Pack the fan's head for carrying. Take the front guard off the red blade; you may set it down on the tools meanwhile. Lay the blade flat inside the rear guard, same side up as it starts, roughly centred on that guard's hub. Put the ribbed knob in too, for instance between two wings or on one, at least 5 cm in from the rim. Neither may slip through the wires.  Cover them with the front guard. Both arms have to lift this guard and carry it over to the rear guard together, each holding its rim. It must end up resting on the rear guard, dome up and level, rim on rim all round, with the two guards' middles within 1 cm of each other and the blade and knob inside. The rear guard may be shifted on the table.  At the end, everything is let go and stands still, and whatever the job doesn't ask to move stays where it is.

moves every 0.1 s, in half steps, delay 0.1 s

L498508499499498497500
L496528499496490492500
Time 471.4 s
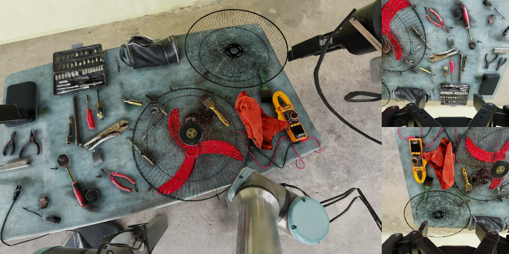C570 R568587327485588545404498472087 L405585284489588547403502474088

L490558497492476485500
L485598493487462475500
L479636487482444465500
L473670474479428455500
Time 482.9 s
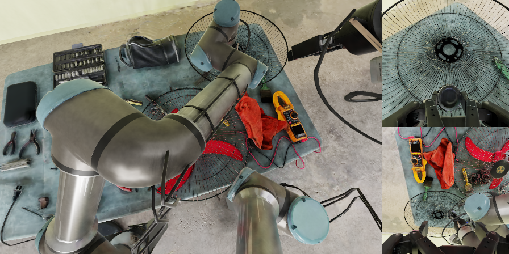C570 R568587327485588545404498472087 L539665390517594530589498455046

L502504501
hold
hold
hold
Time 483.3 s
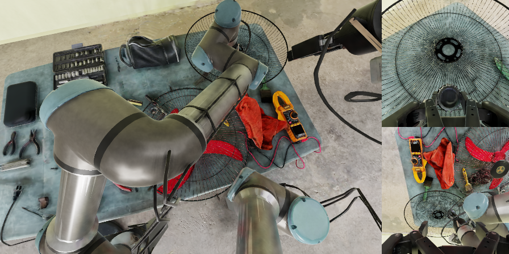C570 R568587327485588545404498472087 L540665390517594530590498456046

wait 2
L499512497
L499522496
L500534494
L499544491
L501548490
L501544492
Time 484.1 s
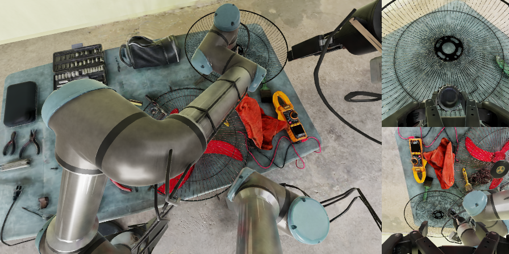C570 R568587327485588545404498472087 L540668390517594530590498455046

L501546492499500502490
L502546494
L502548494
L502550494
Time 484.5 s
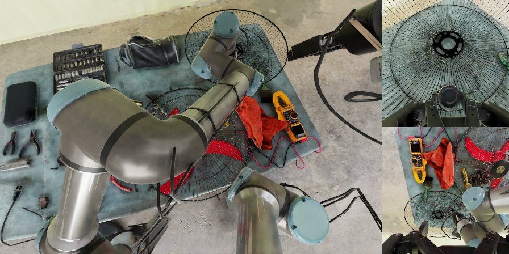C570 R568587327485588545404498472087 L540674389516594530589499455046

L502552494
L500544494
L499540496
L499534496
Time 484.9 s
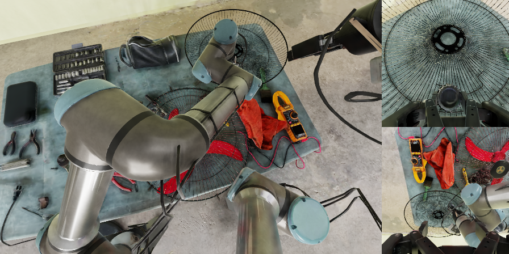C570 R568587327485588545404498472087 L540680388516594530589499455046

L501528498
L501524498
L501520498
L501516498
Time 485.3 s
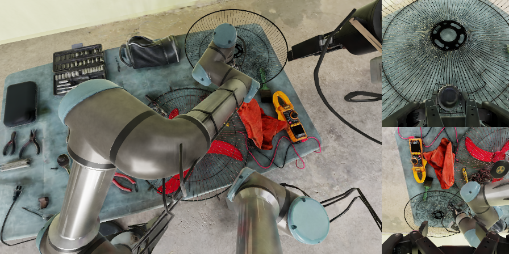C570 R568587327485588545404498472087 L540683388516594530589499455046

L501512498499500502517
L501510498499500502517
L500508500500500500517
L500506500500500500517
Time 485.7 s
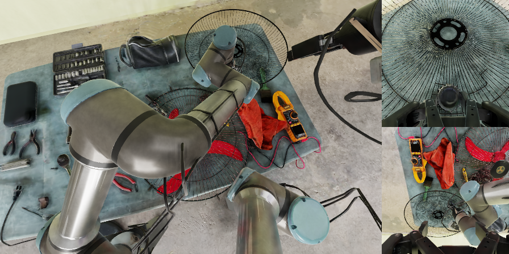C570 R568587327485588545404498472087 L540684388516594530589499455048

L500504500500500500513
hold
L500490500
L500476500
L500456500
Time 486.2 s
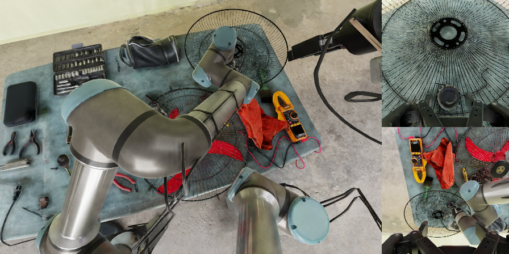C570 R568587327485588545404498472087 L540685388515594530589499455063

L502434501
L500408500
L499392496
L494382487
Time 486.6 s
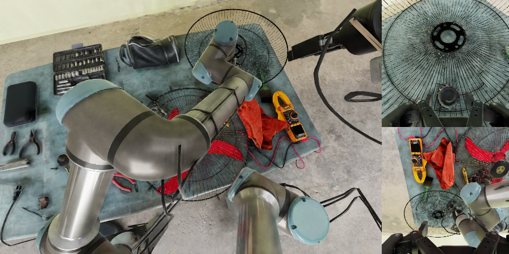C570 R568587327485588545404498472087 L540679388515594530589500455063

L490376478
L487384470
L484394465
L484418465
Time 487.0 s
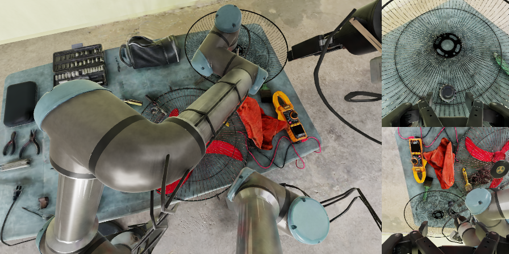C570 R568587327485588545404498472087 L539664386515594530589499455063

L487434470
L490454478
L494470485
L496482492
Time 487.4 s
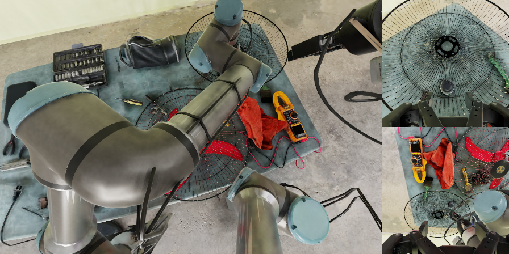C570 R568587327485588545404498472087 L537657382515594530589499455063

L499488496
L499492497
L501494498
L500496500
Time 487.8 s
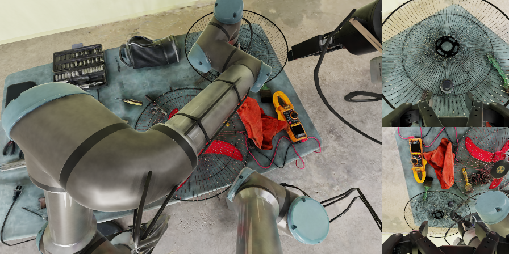C570 R568587327485588545404498472087 L537656382515594530589499455063

hold
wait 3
L495498496
L476494482499504504500
L449486462498510506500
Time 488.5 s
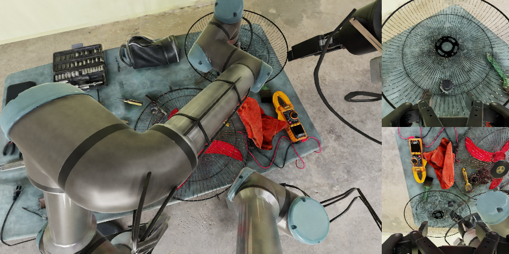C570 R568587327485588545404498472087 L537655382515594530589499455063

L414480434496518511500
L376474403495524515500
L344472371492530518500
L315474339491536522500
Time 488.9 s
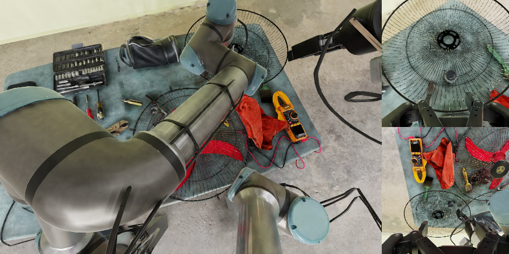C570 R568587327485588545404498472087 L526652373513595527586503448063

L291482310488540523500
L334490345490532518500
L322500324487536519500
L312512304487538519500
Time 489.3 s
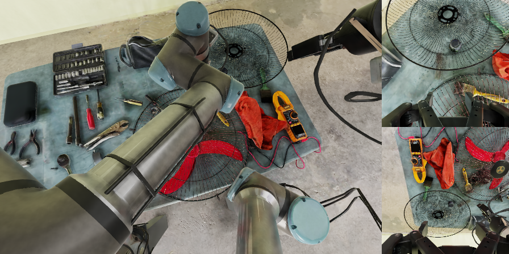C570 R568587327485588545404498472087 L506650355509597522578508437063

L350512340489532515500
L334524313486534517500
L324538293486538517500
L359534332487530513500
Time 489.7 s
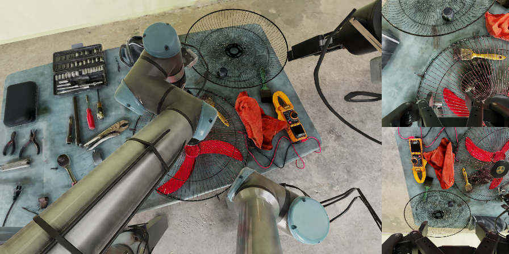C570 R568587327485588545404498472087 L486651334504599517567509426063

L347546311487534513500
L346558300486534512500
L380550341489528509500
L376558331487528508500
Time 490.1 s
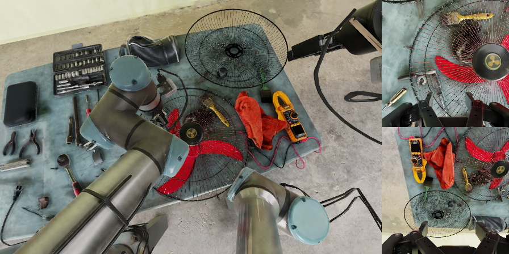C570 R568587327485588545404498472087 L466656309500599510554509416063

L382564333487528508500
L388566335487528508500
L399564351487524506500
L424552385490518505500
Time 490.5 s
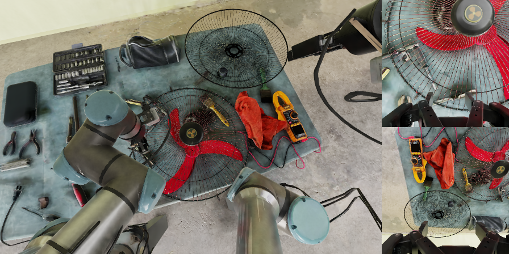C570 R568587327485588545404498472087 L452663290498600505544506410063

L450536423492512504500
L471522453496508501500
L485512474
L492508487
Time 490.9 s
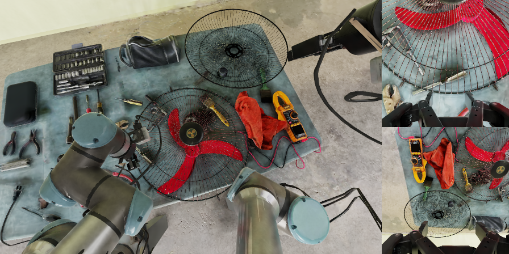C570 R568587327485588545404498472087 L447667281497600503539504408063

L496504492
L497504497
hold
hold
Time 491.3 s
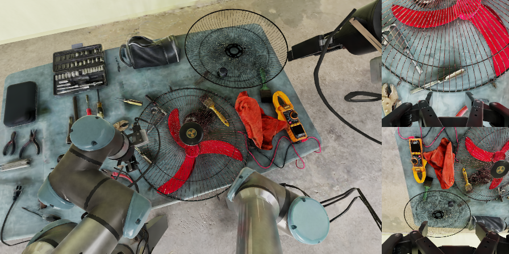C570 R568587327485588545404498472087 L446668280497600503538504408063

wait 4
R499502502
R500510506497504503500
R501524515494510506500
R502540526489516509500
R501558536484524511500
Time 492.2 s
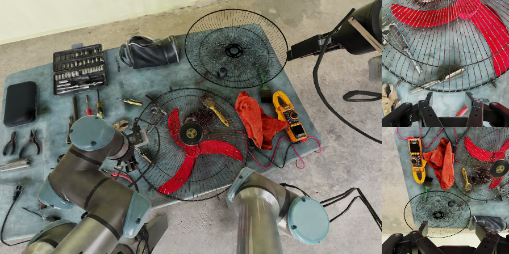C570 R568588328485588544404496474087 L446668280497600502538503408063

R498576544480530515500
R494594551475536517500
R490612558473542519500
R483626560468546519500
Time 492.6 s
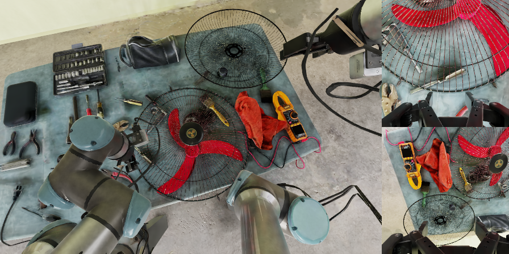C570 R568597333484591539402489486087 L446668280497600502539503408063

R476640561467552519500
R468652559465554516500
R459664554464558513500
R453670548465560512500
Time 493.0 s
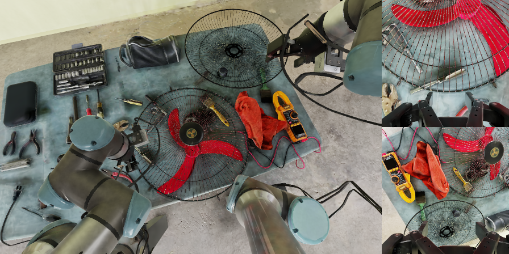C570 R565615341484595528403480511087 L446668280497600502538503408063

R445676539464562507500
R442678529465562503500
R439676520468560502500
R438672509469558498500
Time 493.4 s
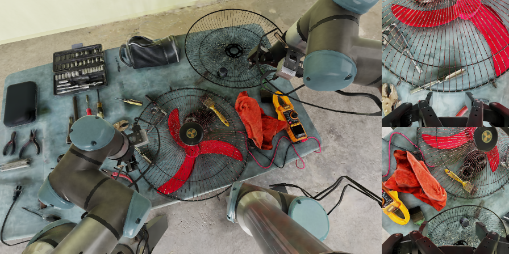C570 R559633345486597519409480535087 L446668280497600503538503408063

R437664500472556497500
R439654493475552494500
R445642488479548493500
R450626486482542492500
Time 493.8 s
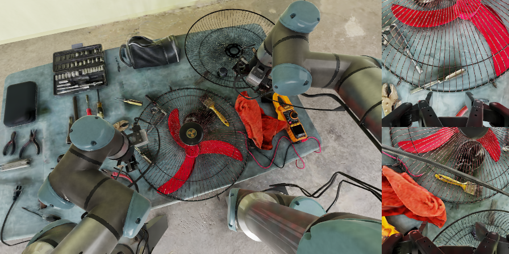C570 R551655346491599509421488560087 L446668280497600503538503408063

R457606484485536493500
R465586484489528494500
R475562488491520495500
R484540491495512496500
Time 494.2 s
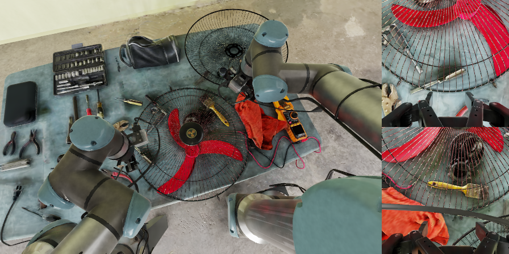C570 R546666344495600504429493570087 L446668280497600503538503408063

R491524495497508497500
R497512497
R499506497
hold
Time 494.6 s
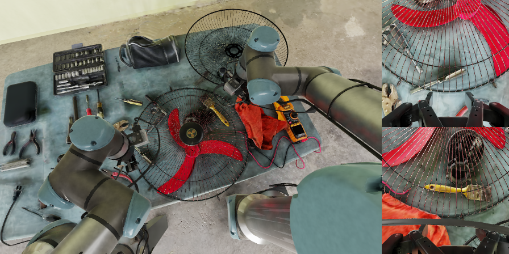C570 R545670344496600503432495573087 L446668280497600503538503408063

hold
hold
hold
hold
R494508504500496500460 L499506504500502500475
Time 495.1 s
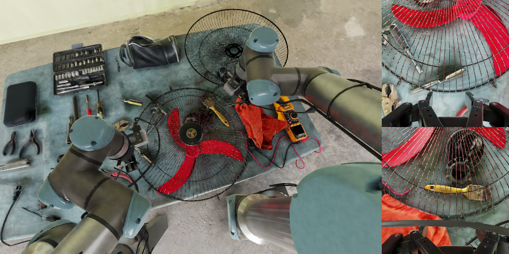C570 R545670343496600503433496574087 L446668280497600503538504408063

R491514508498494499460 L496512507500504500475
R488520511498492499460 L494518511499504502475
R487522513498492499490 L492522512497506501490
R487522513498492499466 L492522512497506501491
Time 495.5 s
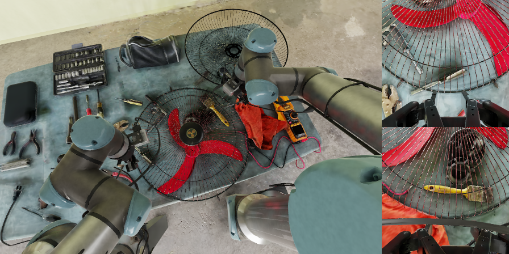C570 R544672344496600502431496572057 L446669281497600503537504407038

R487520513498492499482 L492520512
R488518511498494499491 L492518512498506499500
R491516510499494497491 L494516511
R493514508 L497514510
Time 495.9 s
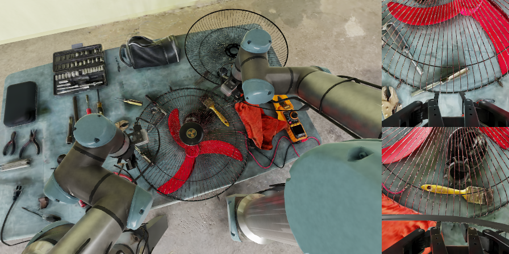C570 R542674345497600501429497570039 L445672282497600502535503406038

R496514505 L498514506
R497514503 L499514504
R499512504 L499514502
R499512502 L498516499
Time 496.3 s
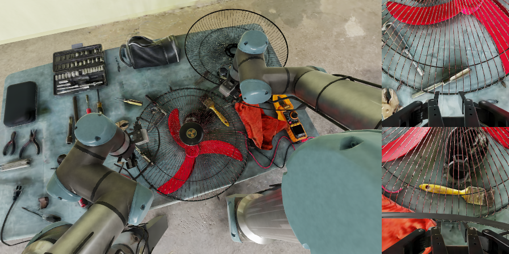C570 R542676346498600501428498569039 L445673283497600502534503406038

R499512502 L498514499
R500510500 L498512499
R500508500 L498510499
R500508500 L498510499
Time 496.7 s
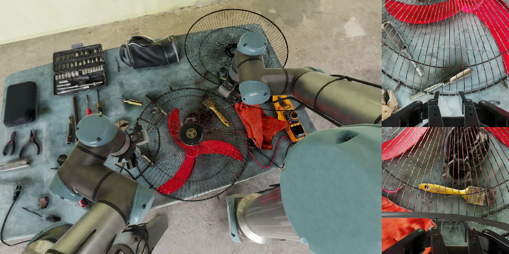C570 R542678346498600501428498569039 L444675283497600502534503406038

R500508500 L500510500
R500508500 L500510500
R500508500 L500510500
R500508500 L499510497
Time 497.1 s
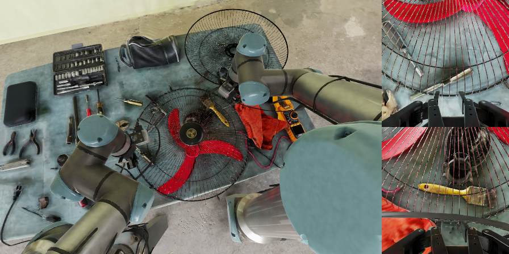C570 R542679346498600501428498569039 L444676284497600502534503406038

R500508500 L499510497
R499508502 L499510497
R499508502 L498508499
R499508502 L500508500
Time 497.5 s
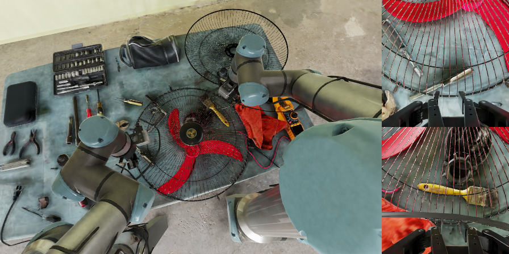C570 R542680346498600501428498569039 L444677283497600502534503406038

R500506500 L500508500
R500504500 L500506500
R500502500500500500461 L500504500500500500463
R500500500500500500461 L498502499500500500463
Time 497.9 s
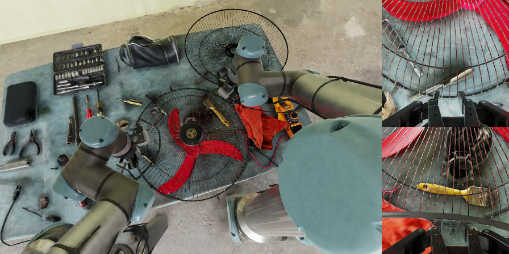C570 R542680346498600501428498569039 L444678283497600502534503406038

R500500500500500500461 L499502497500500500463
hold
R500500500499500502467 L498500499500500500470
R500500500499500502467 L498500499500500500470
